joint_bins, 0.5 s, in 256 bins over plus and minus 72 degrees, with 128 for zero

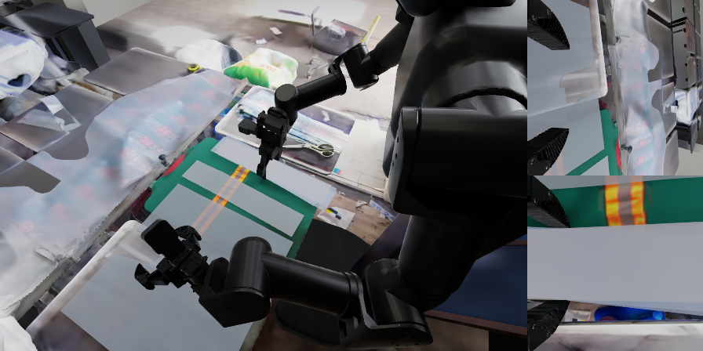R joints -25 -30 50 -85 -114 39 -74, 347 -134 -1, 2 -1 -100, -19 -98 0, 96. L joints 9 11 17 -117 -8 46 -38, 480 334 166, 79 -22 -57, -28 -96 -1, 105. Camera 146 478 799, 21 -57 -79, -94 -35 1

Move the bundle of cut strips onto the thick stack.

126 124 130 122 122 125 124 194 128 128 128 128 128 128 128 255
